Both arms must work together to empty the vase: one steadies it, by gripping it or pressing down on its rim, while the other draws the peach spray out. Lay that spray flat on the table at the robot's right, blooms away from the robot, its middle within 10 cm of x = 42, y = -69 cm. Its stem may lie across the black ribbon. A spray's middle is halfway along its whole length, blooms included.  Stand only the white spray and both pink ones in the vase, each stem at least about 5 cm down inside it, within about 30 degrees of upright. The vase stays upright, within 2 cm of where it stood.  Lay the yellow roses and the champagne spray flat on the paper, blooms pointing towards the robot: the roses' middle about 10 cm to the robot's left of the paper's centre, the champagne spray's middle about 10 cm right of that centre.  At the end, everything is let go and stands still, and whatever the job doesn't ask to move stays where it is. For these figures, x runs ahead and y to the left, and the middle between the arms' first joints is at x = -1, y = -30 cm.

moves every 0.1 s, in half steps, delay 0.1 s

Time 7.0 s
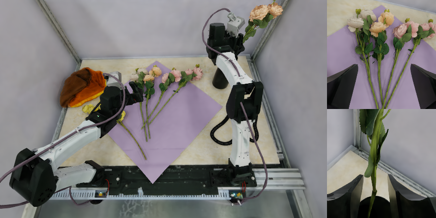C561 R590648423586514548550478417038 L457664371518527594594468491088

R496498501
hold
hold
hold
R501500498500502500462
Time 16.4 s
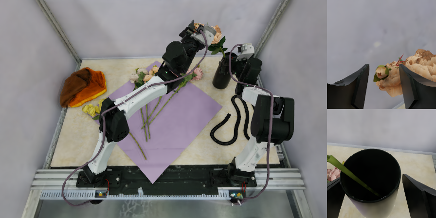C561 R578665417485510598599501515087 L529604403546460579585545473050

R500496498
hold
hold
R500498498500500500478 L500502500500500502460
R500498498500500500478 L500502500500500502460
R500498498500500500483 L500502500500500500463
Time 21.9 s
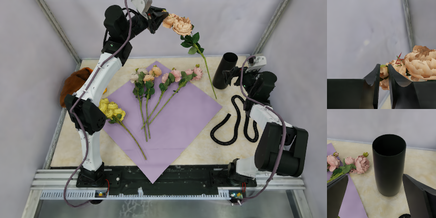C561 R573653390469502595594512531088 L500600412585476547552525418013

R399516385466434556500 L547570490472552488490
R400518381460432555500 L546556486478552485490
R398520379453430553500 L544546485481552480490
R398520379449428552500 L542534486484550477490
R397526385444432547500 L535520483490546476490
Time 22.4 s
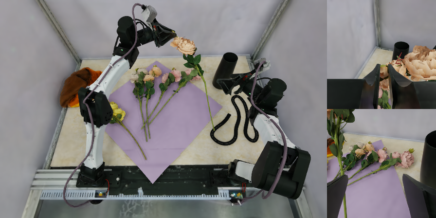C561 R558646371437496577572536560088 L508623413595484526526496403013

R399532393439434544500 L529510483494542477490
R406536412439444538500 L520492481501534477490
R412542427440450533500 L514480482507528478490
R429546448445464528500 L504468483512518483490
R447548462450474523500 L500458484517510485490
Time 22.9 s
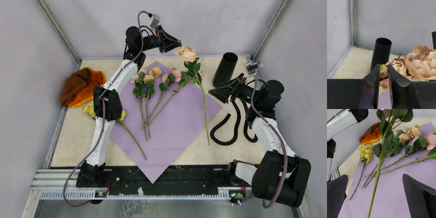C561 R542644357416497554543558569088 L513632413597478509506483402013

R468544477461484516500 L496458484516504488490
R480540486469490510500 L495454489518500489490
R488538493473494509500 L496456491518500489490
R490540494475494506500 L496458491518498489490
R492540494475494506500 L496460493518498489490
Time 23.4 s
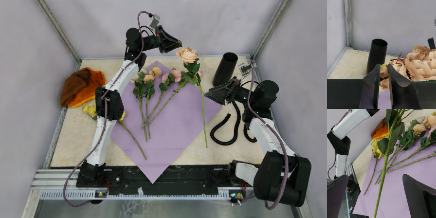C561 R539645355414497550537565567088 L513630412597477507503483402013

R493540496477494506500 L497472495515498492490
R493538496477496506500 L498478499511498493490
R495532497481498505500 L498486500507498496490
R497516497488498503500 L499494502
L500506508
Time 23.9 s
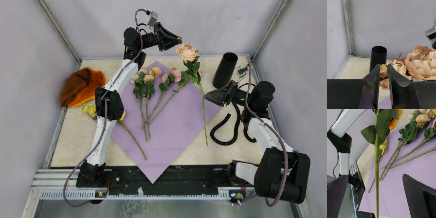C561 R538650354413500549534572561088 L513625410596472504502492400013

L500514510
L500514510
L502514508
L502510508
L501508506
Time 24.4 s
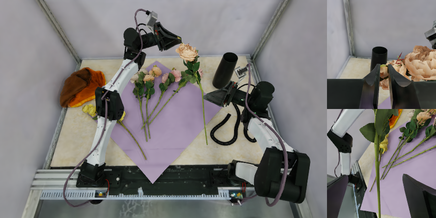C561 R538650354412500548533573560088 L513625411596472505502491400013

L501508506
L501506504
hold
hold
L500496498
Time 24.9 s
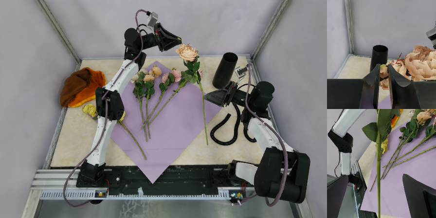C561 R538650354412500548533573560088 L513627412596473506503489401013

L499494496
L499494496
L499494496
L500496498
L500496498
L500496498
R501492512497496503490 L500496498
R501488522493492506490 L500496498
R498480533490488509479 L500496498
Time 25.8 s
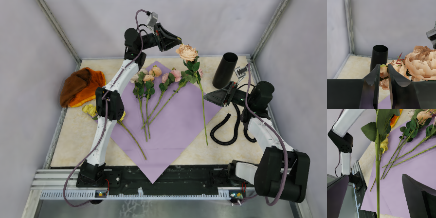C561 R538651355412501547532575558079 L513627412596473506503489401013

R493472539492486510486 L500496498
R473470533498488507477 L500496498
R456472530501490506486 L500496498
R450476521503494503482 L500496498
R455478526504500501491 L500496498
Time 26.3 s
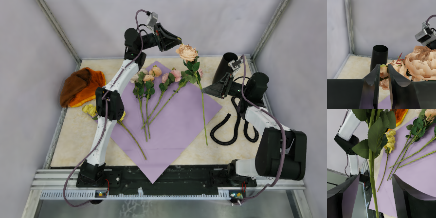C561 R533649361408499538522580555051 L513627412596473506503489401013

R475482525506506500494 L500496498
R491486521506508500500 L500496498
R500490516504508499500 L500496498
R501492514504506499500 L500496498
R501492512504506499500 L500496498
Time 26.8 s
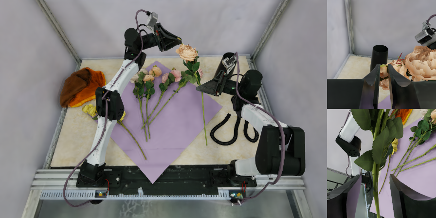C561 R529648362408499538522580556045 L513627412596473506503489401013

R501492512504506499500 L500496498
R500494510 L500496498
R500496506
hold
hold
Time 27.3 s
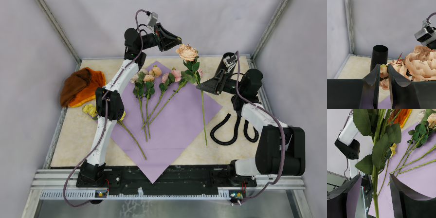C561 R530647364409498541524579557045 L513627412596473506503489401013

hold
hold
hold
hold
R500498498500498500460
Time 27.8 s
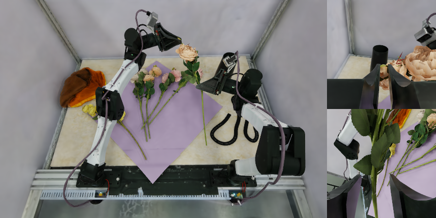C561 R530648364409499541524579557045 L513627412596473506503489401013

R500498498500498500460
R500498498500498500468
R500498498500498502494
R500498498502498501495
hold
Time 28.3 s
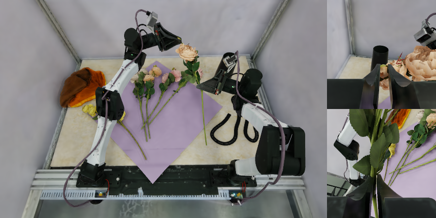C561 R530648364409499541524579556005 L513627412596473506503490401013

hold
hold
hold
hold
hold
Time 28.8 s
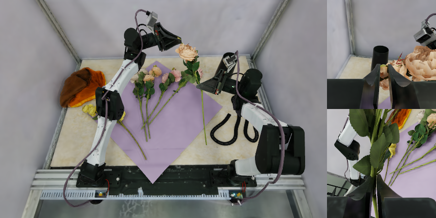C561 R530647364409498541524580556004 L513626412596472506503490401013

hold
hold
hold
hold
hold
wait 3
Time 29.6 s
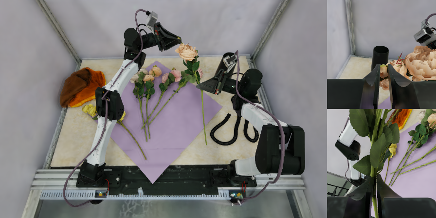C561 R530647364409498541523580556004 L513626412596472506503490401013

L500502500498500500538
L500502500498500500538
L500502500498500500532
hold
R502504501
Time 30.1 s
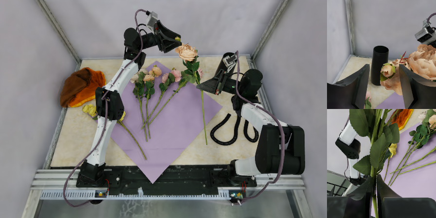C561 R529647364408497540523578558004 L513626412596472506503490401049

R502504501
R500504502
L488504509498498500500
L473504517498494500500
R514502507495506495496 L448504531498490500508
R527502510496512491496 L425504547500484500508
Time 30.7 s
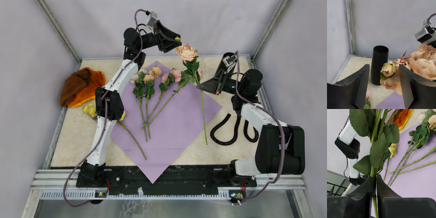C561 R529647364408498540523578558004 L511627413596473507504488401051

R548498519498518482496 L410502545500480502509
R567490529500524475496 L412502534499480502500
R588484540502530468496 L415502505498478507500
R600490545501534463496 L419490481502476510500
R611502547497538462496 L415494457500472516500
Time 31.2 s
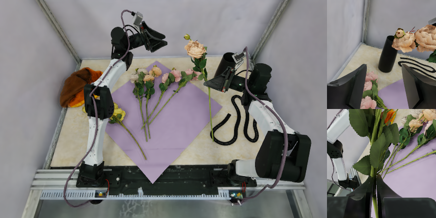C561 R542646369416509553542571556004 L493633419595480523518477404059

R617510549494540460496 L410496446499468521500
R620516551492540461496 L400516436490462527500
R623520556490542461496 L387538435483456533500
R624526560488542462496 L377562436474452537500
R626526559488542462496 L374576432468452539500
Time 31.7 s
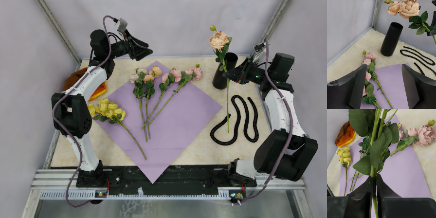C561 R564645379436526573571556542004 L474631401590497543541474413059

R626526559488544460496 L373586430463452542500
R626528559486544460496 L373594427459452543500
R622540552483544457496 L372598423457454544500
R619548547479544456496 L370600417453454543500
R605564532474544455496 L367600413453456543500
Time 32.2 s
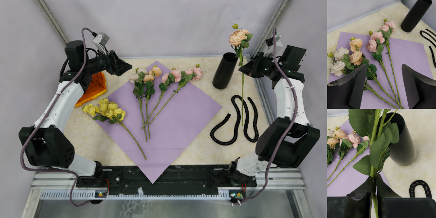C561 R585651390465544583591537519004 L449639384570527566571471436059

R594572522470542454496 L367600412451456543500
R574586506468538452496 L368600407450456541500
R559594496463534450496 L369598405450456541500
R537604483460528448496 L369594403450458541496
R525622467456526449496 L369588403450458541500
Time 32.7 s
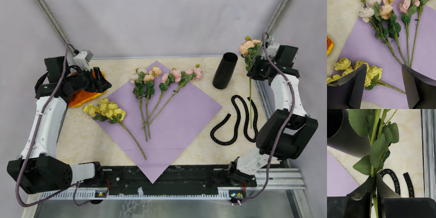C561 R597665391497564577599509496004 L424650366538557572592478468059

R518630456456524455496 L376582409454462538500
R517620459461522460496 L384578414455466534500
R518594473476518469496 L404568427462472528500
R520574489487514474496 L417556438467478525500
R519562503498510484496 L437544456474486519500
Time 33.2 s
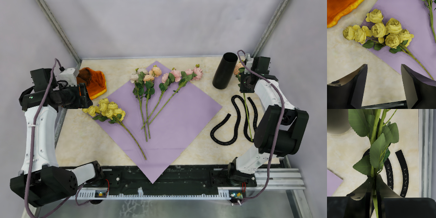C561 R596687382517579558599486490004 L404660349509577563600492496056

R517556512503508489496 L451534469479490515500
R513550517505506495496 L470526487486496510500
R509544518505506497496 L483522498491500506500
R507528519507506496496 L489516505495502503500
R506514517507506496496 L492514508
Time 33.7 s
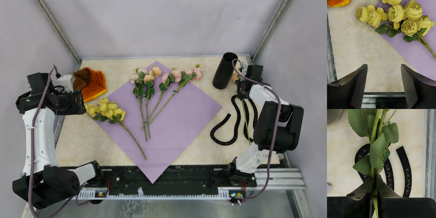C561 R597697381521579557598483489004 L399663344501582557600498501056

R506506515505506497496 L492512510
R504502516506504499496 L492512510
R503502512504504499532 L494512510
R502504510502504500532 L494512510
R502506508500504500527 L496508509
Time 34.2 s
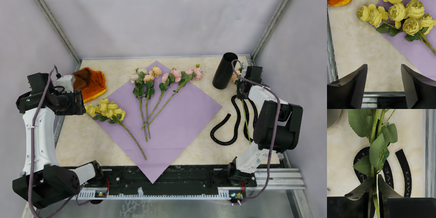C561 R598696383522577559597481488033 L398664345501583556600499500056

R500508502 L498502507
R500504500 L498498507
L500496506
R500494502 L499496504
R499494502
